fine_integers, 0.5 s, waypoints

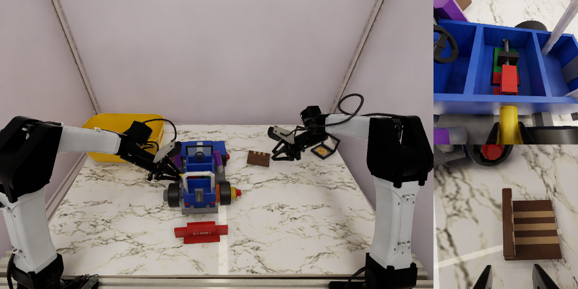R 450 -233 77, 17 69 -71, 97 -24 0, 35. L 335 132 83, -4 -82 -56, -99 -6 16, 17. Camera -161 -1 647, 76 0 -65, 0 -100 1
45035,-23287,7732,-19962,-15577,-8298,3523,33469,13227,8304,17136,-14909,7385,1668

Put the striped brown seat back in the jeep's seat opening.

45634,-20501,5101,-20045,-15677,-8167,3608,33620,13025,8307,17098,-15053,7495,0
